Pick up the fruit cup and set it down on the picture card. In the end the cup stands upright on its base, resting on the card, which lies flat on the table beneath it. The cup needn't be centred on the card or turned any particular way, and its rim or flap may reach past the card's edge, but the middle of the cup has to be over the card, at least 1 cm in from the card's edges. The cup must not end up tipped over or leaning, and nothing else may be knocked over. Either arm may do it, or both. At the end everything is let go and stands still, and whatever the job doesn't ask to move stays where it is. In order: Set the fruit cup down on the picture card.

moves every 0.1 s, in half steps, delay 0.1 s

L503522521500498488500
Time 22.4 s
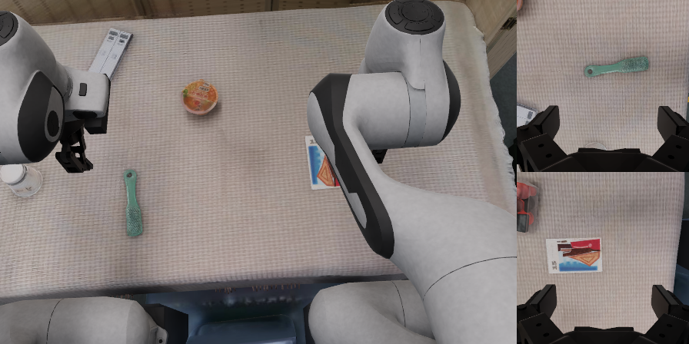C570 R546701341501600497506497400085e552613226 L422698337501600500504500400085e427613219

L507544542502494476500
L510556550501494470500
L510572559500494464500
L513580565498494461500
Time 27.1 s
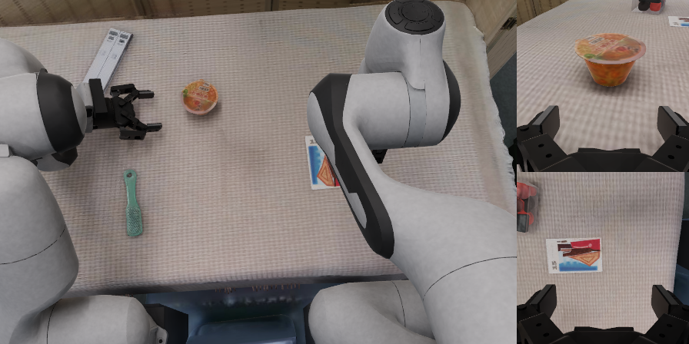C570 R546701341501600497506497400085e552613226 L435764389588539526529499404085e414638318

L501502504
hold
hold
hold
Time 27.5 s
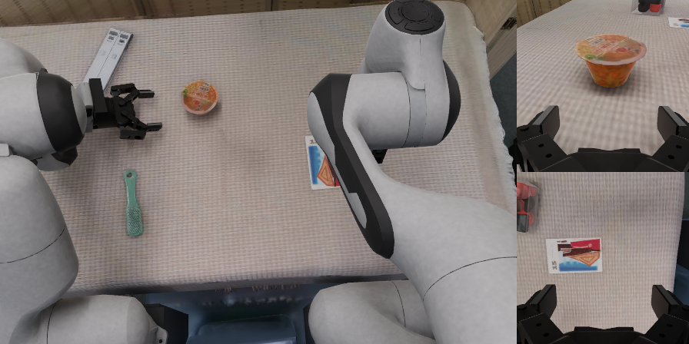C570 R546701341501600497506497400085e552613226 L436764389588539526529499404085e414638318

hold
hold
hold
hold
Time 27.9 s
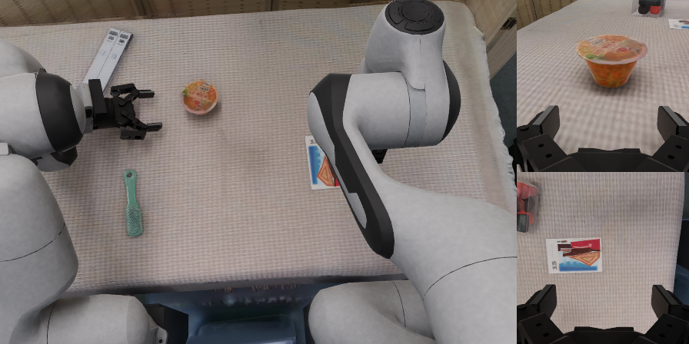C570 R546701341501600497506497400085e552613226 L435765389589537527529500404085e413639319

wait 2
L530506505
L557512512
L575518515
L586526517
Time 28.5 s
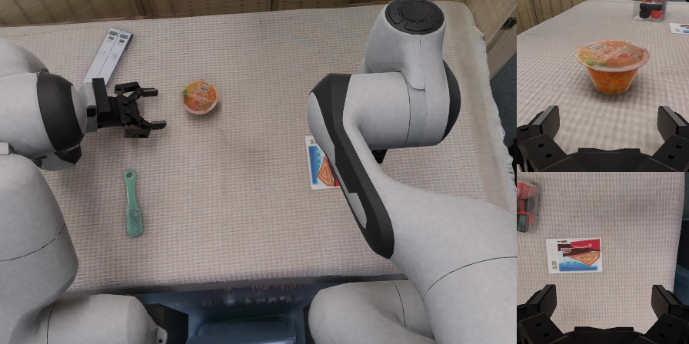C570 R546701341501600497506497400085e552613226 L439764391590535527529500404085e414639319

L582528516499500508500
L569526514499500508500
L555520513499500508500
L540516513499500508500
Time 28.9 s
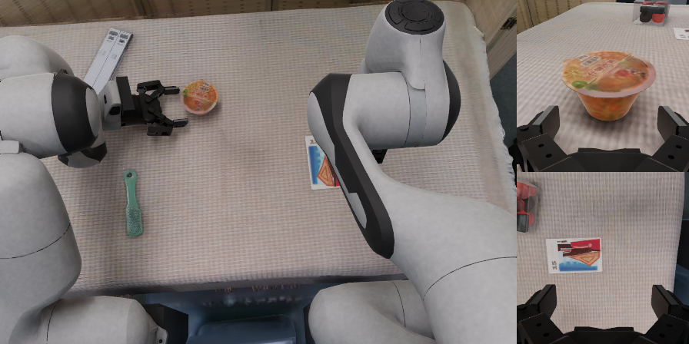C570 R546701341501600497506497400085e552613226 L452766393590534527529500404085e418640321

L530514513499498508500
L524514512499498508500
L523514510497498508500
L521514508497500508500
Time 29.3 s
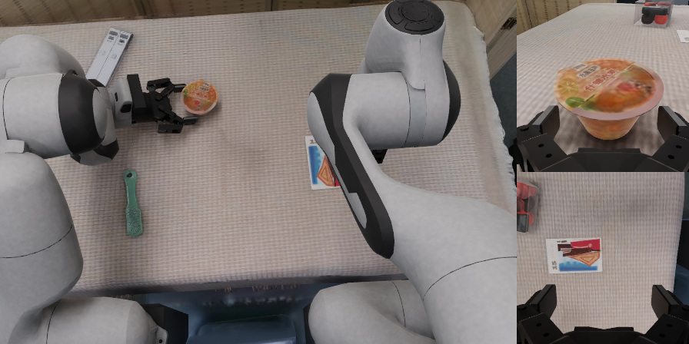C570 R546701341501600497506497400085e552613226 L457766395590534528529500404085e420641321

L519514505497500508500
L519514507497500508500
L519514507497500508500
L515512507497498508500
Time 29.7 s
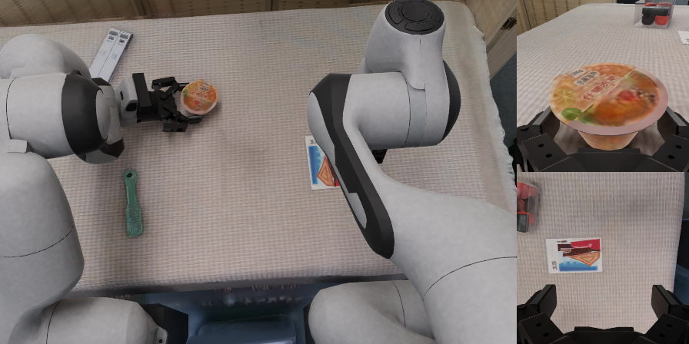C570 R546701341501600497506497400085e552613226 L460766395590534527529500404085e421641321

L510512504497498508500
L504512501497498508500
L502512500497500508500
L500512500497500508500
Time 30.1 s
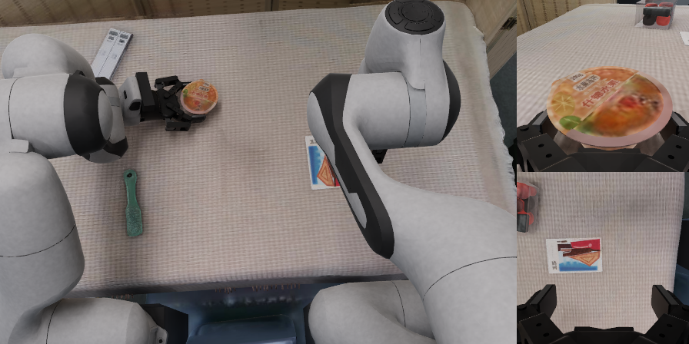C570 R546701341501600497506497400085e552613226 L462766396590534528529501404085e422641321

L500512500497500508500
L500512500497500508500
L500512500497500508500
L502510498495500505500
L502506498
hold
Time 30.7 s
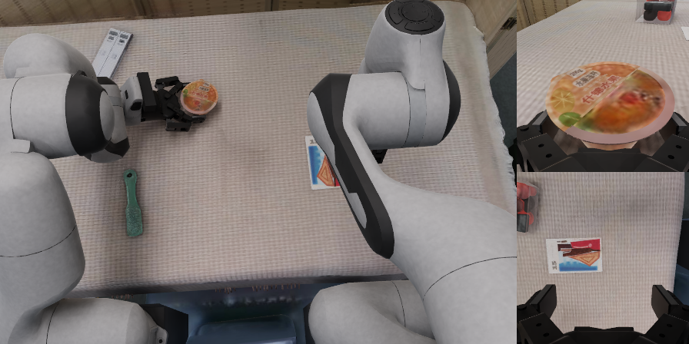C570 R546701341501600497506497400085e552613226 L462768396589536527529501404085e422641321

hold
hold
hold
hold
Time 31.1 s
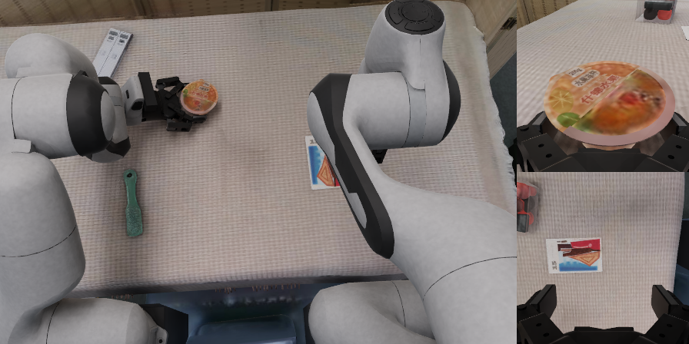C570 R546701341501600497506497400085e552613226 L462768396589537527529500404085e423641321

hold
hold
hold
hold
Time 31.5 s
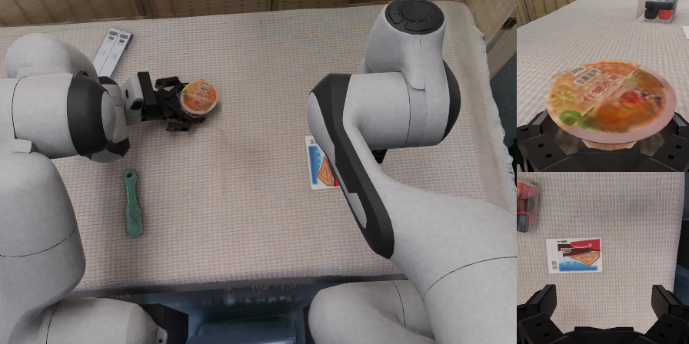C570 R546701341501600497506497400085e552613226 L462768396589537527530499404085e423641321

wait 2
L500500500502500500460
L500500500502500500460
L500500498502500500460
L500500498502500500460
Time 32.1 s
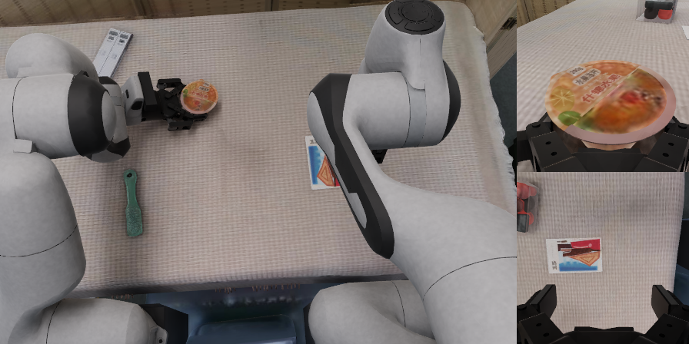C570 R546701341501600497506497400085e552613226 L462768396589537527529499404068e423641321

L500502498500500500460
L500502498500500500460
L500502498500500500460
L500502498500500500460
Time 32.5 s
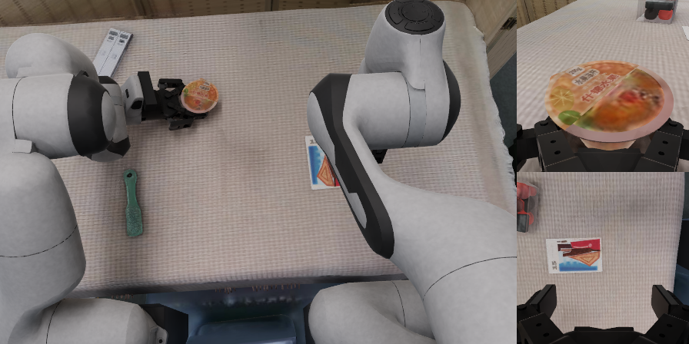C570 R546701341501600497506497400085e552613226 L462768396589537527529500404062e423641321

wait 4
L503472494500502500490
L507442493500504500490
L534430481500510500490
L556420469500512500490
L574422458500514500490
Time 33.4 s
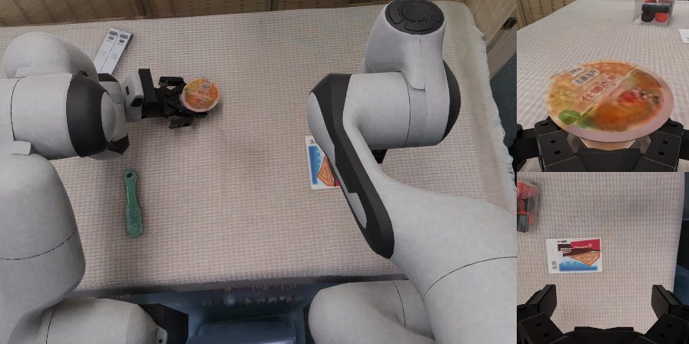C570 R546701341501600497506497400085e552613226 L464765396589537525527500404062e424639320

L586440448500516500490
L591458444500516500490
L589470442500516500490
L562476456500512500490
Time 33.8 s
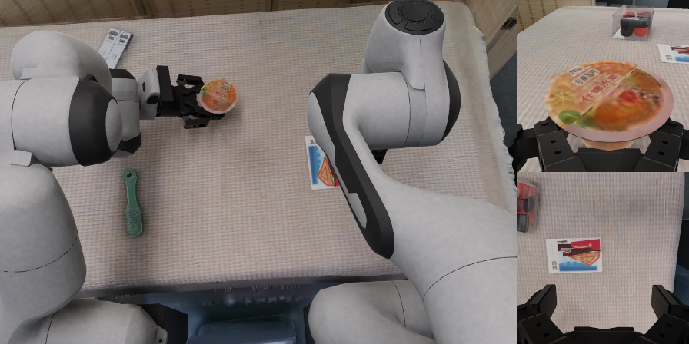C570 R546701341501600497506497400085e552613226 L476759391591538517519499402062e428634316

L562478458502512500490
L564476458502512500490
L575476454502514498490
L559474461504512499490
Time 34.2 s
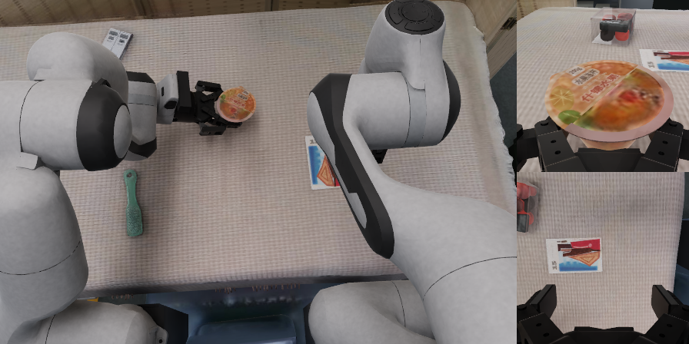C570 R546701341501600497506497400085e552613226 L487759385592538511512498401062e432634315

L564476460504512499490
L566476458504512501490
L574476456504514499490
L559476463504510499490
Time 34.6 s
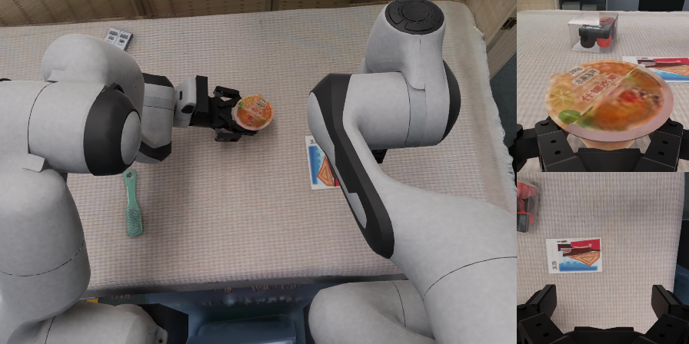C570 R546701341501600497506497400085e552613226 L497759380592538505506498400062e435634315

L563476462504512499490
L565476462504512499490
L576476458504514499490
L560476468504510499490
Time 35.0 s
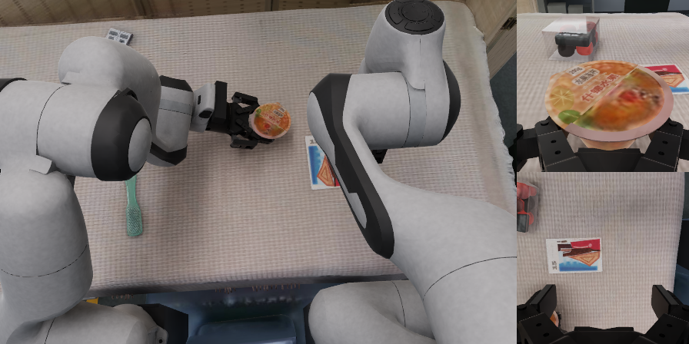C570 R546701341501600497506497400085e552613226 L508759374593538498499498400062e439633314

L566476469504510499490
L570476469504510499490
L579476467504512499490
L563476476504508499490
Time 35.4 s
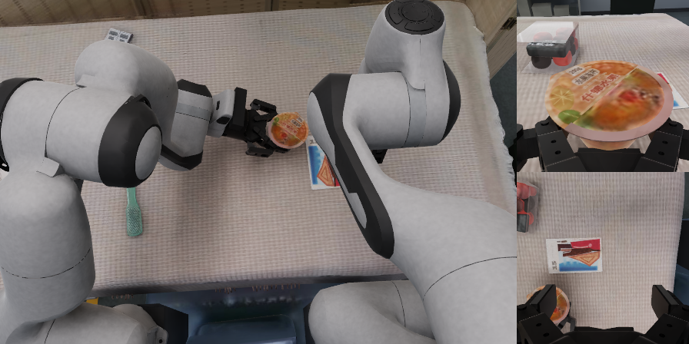C570 R546701341501600497506497400085e552613226 L518759368592538492492498400062e442633313

L569478475502510498490
L571480476503510496490
L575482476501510496490
L566486481500508498490
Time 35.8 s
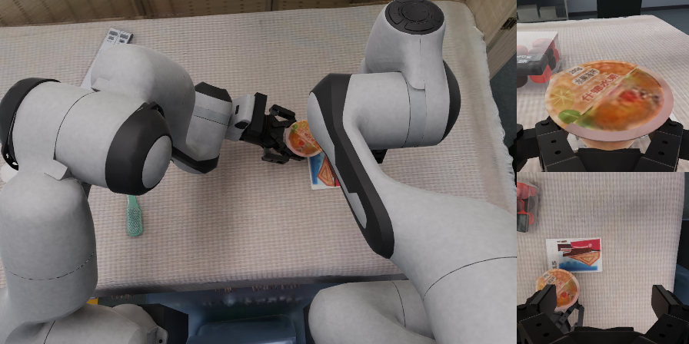C570 R546701341501600497506497400085e552613226 L528758362591538486485500401062e446633312

L555502485500506498490
L544512491500506498490
L535518496
L528518501
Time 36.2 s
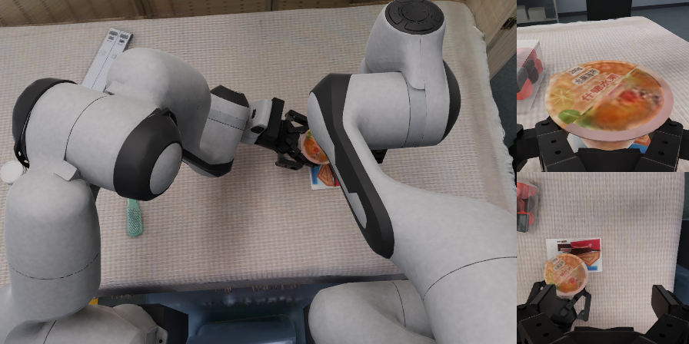C570 R546701341501600497506497400085e552613226 L535759358590539482481499402062e449635312

L526514502501502496490
L524510504
L524506504503504496490
L524504504503504496490
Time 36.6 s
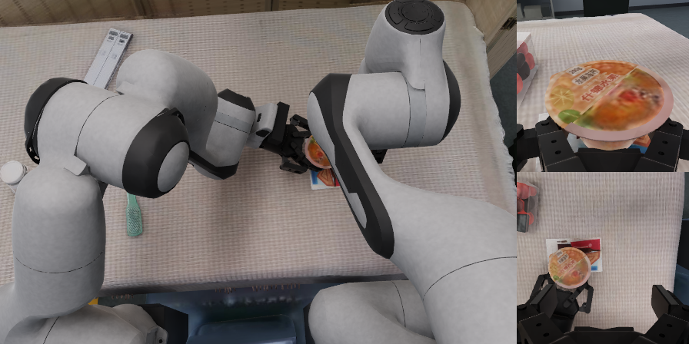C570 R546701341501600497506497400085e552613226 L538762357590539480479498402062e451638314

L522504502503504496490
L520502501503504496490
L514500502
L511496504
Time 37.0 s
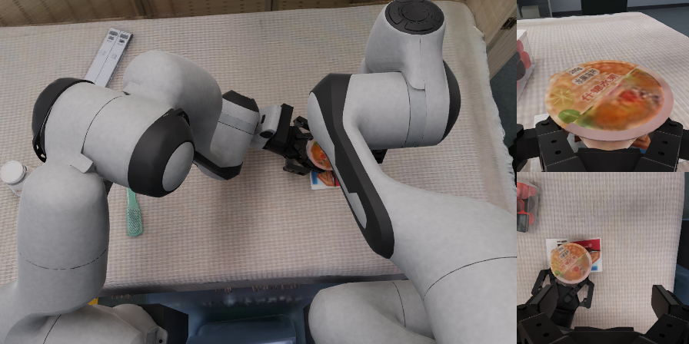C570 R546701341501600497506497400085e552613226 L540764357590539479478498402062e452639315

L509492506
L507490505
L508490503
L508490503
L508490503
L508490503
L508490503
L506490503
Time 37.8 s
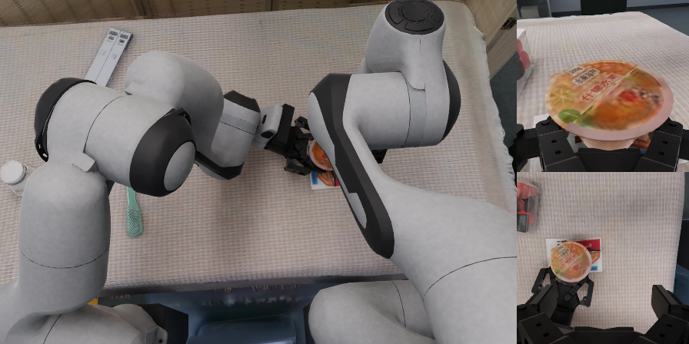C570 R546701341501600497506497400085e552613226 L540764357590538479478498402062e452640315

L504494503
L500496502
L496498501
L496498501
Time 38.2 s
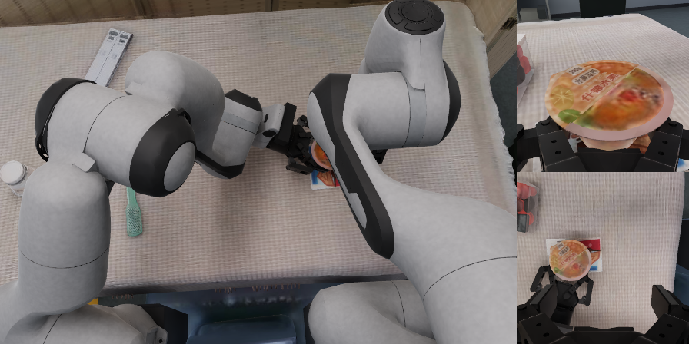C570 R546701341501600497506497400085e552613226 L541764357590538479477499403062e452640315

L496498501
L496498501
L496498501
L496498501
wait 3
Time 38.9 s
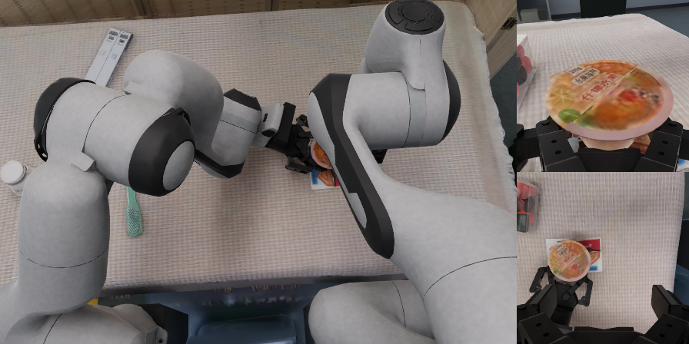C570 R546701341501600497506497400085e552613226 L541763358590538479477500403062e452640315

hold
L501500496
L501500496
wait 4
L498506500
L498510500
L498516500
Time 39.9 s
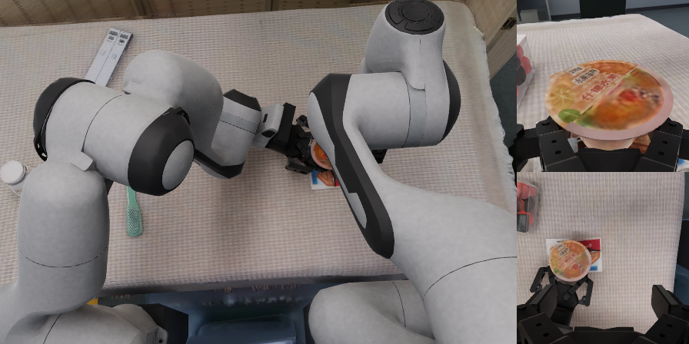C570 R546701341501600497506497400085e552613226 L541764357590538479477499403061e452640315

L500520502
L500522502
L501522506
L503522509
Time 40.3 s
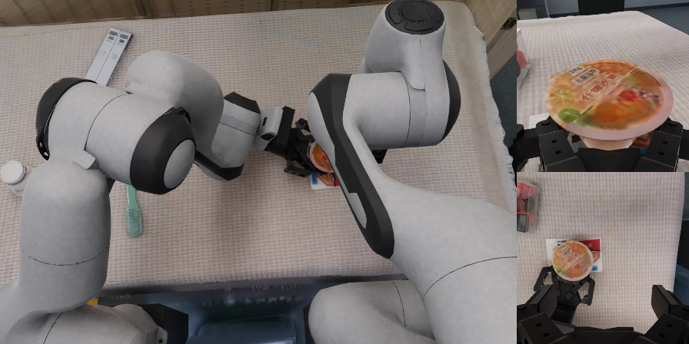C570 R546701341501600497506497400085e552613226 L540766356590538478477499403061e452641316

L504522511
L506522513
L506528513
L506528513
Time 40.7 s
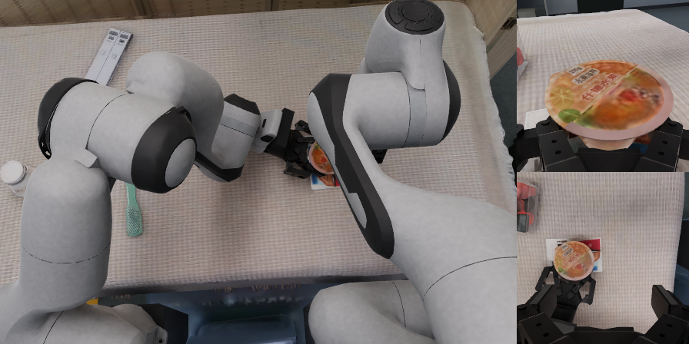C570 R546701341501600497506497400085e552613226 L540767356590538478476499403061e452642317

L500500500500500500490
hold
hold
hold
L500500500500500500524
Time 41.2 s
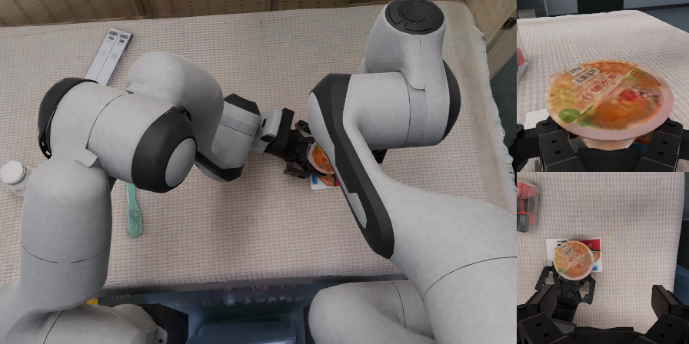C570 R546701341501600497506497400085e552613226 L540767356590537478476499403061e452642317

L500500500500500500524
L500500500500500500524
L500500500500500500516
L500500500500500500509
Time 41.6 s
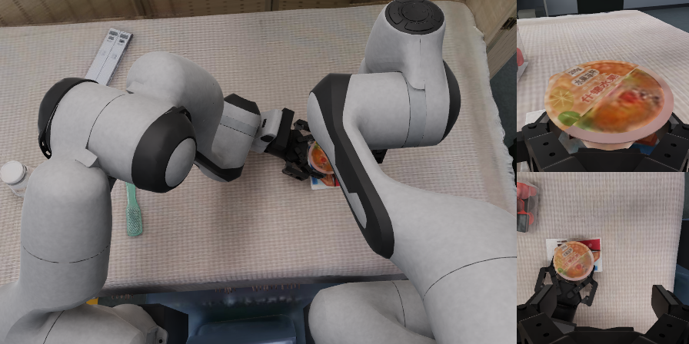C570 R546701341501600497506497400085e552613226 L540767356590537478476499403080e452642317

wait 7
L475498506
L451496512
L424488518
L405478520
